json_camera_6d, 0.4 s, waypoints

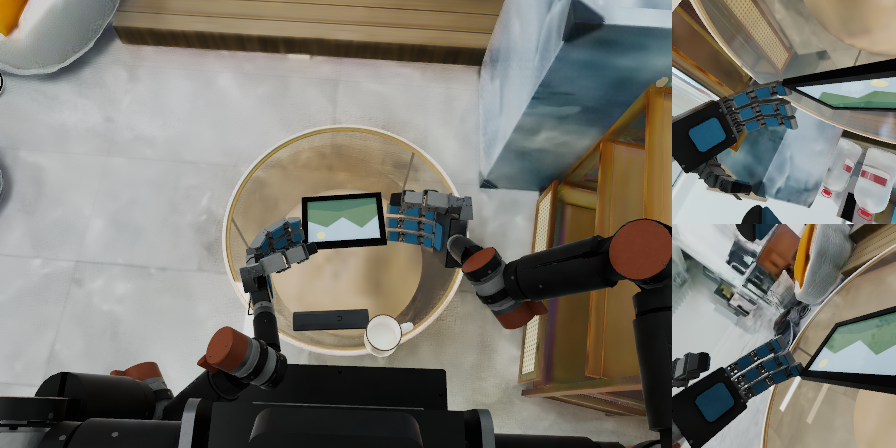R 126 -28 1140, -99 -15 3, 3 -39 -92, 121, tips -101 -40 148, -146 -178 140, -118 -195 137, -100 -229 128. L -64 50 1133, 95 -29 15, -19 -11 98, 121, tips -103 43 145, -140 180 140, -110 194 139, -90 226 131. Camera 1236, -1 -37 -93
{"right": {"position": [0.126, -0.028, 1.140], "rotation": [-0.144, 0.908, -0.393, 0.033, -0.393, -0.919], "gripper": 0.121, "thumb": [-0.101, -0.040, 0.148], "index": [-0.146, -0.178, 0.140], "middle": [-0.118, -0.195, 0.137], "ring": [-0.100, -0.229, 0.128]}, "left": {"position": [-0.064, 0.050, 1.133], "rotation": [0.263, 0.951, 0.159, -0.186, -0.112, 0.976], "gripper": 0.121, "thumb": [-0.103, 0.043, 0.145], "index": [-0.140, 0.180, 0.140], "middle": [-0.110, 0.194, 0.139], "ring": [-0.090, 0.226, 0.131]}}

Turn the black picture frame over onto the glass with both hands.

{"right": {"position": [0.113, 0.001, 1.157], "rotation": [-0.149, 0.921, -0.360, 0.008, -0.362, -0.932], "gripper": 0.120, "thumb": [-0.101, -0.041, 0.148], "index": [-0.146, -0.177, 0.140], "middle": [-0.118, -0.195, 0.137], "ring": [-0.101, -0.230, 0.127]}, "left": {"position": [-0.062, 0.046, 1.157], "rotation": [0.274, 0.962, 0.009, -0.247, 0.062, 0.967], "gripper": 0.120, "thumb": [-0.103, 0.044, 0.145], "index": [-0.141, 0.180, 0.139], "middle": [-0.110, 0.195, 0.139], "ring": [-0.089, 0.225, 0.132]}}
